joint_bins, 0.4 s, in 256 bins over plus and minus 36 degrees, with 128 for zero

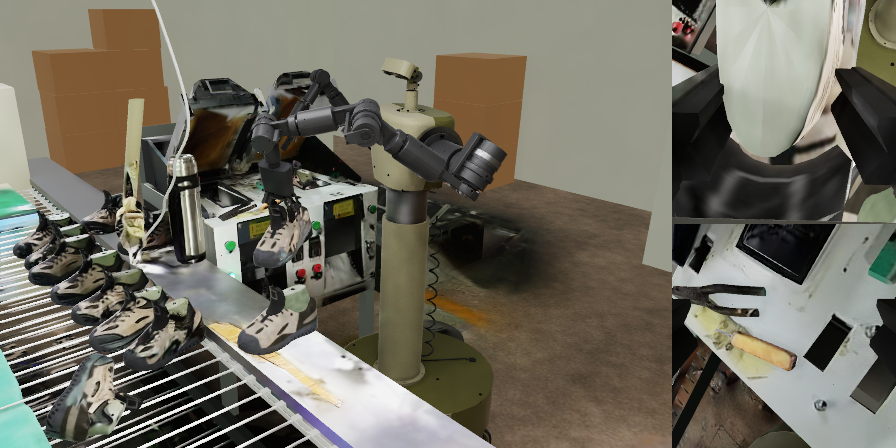R joints 41 -27 13 -112 98 107 42, 262 -653 360, 60 5 -80, -55 -70 -45, 77. L joints -36 99 62 -50 -8 -79 -68, 423 8 298, -21 -36 -91, -71 69 -11, 45. Camera 863 1675 897, -32 -88 -34, -94 34 0

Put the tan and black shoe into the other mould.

116 168 115 123 160 129 152 255 128 128 128 128 128 128 128 0
